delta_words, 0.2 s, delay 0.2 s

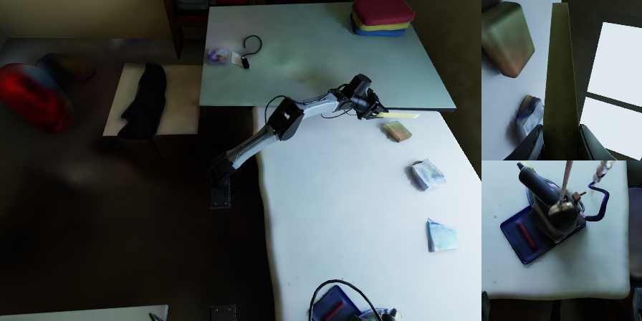R 224 648 -84, 48 87 5, 9 1 -100, 98. L 587 824 731, 93 34 -13, 35 -93 10, 25. Camera 967, 0 85 52, 100 0 0

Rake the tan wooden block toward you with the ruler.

R right 0 L right 9 down 11 near 7 cw 1 tipright 2 close 25
